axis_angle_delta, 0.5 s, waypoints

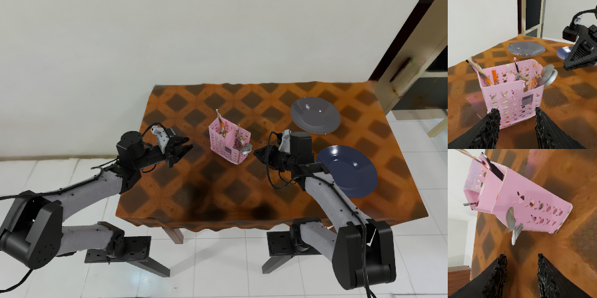R 282 -189 151, 59 60 -55, 0 -68 -74, 29. L 292 62 219, 48 -86 -17, -87 -48 1, 33. Camera -167 -47 870, 55 -2 -83, -3 -100 0

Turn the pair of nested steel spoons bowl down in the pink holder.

right position: 2.3 1.3 1.7; rotation: 0.38 -0.56 0.73 4.7; gripper: 3.0
left position: -0.1 0.0 0.0; rotation: -0.21 -0.92 -0.32 0.3; gripper: 3.3
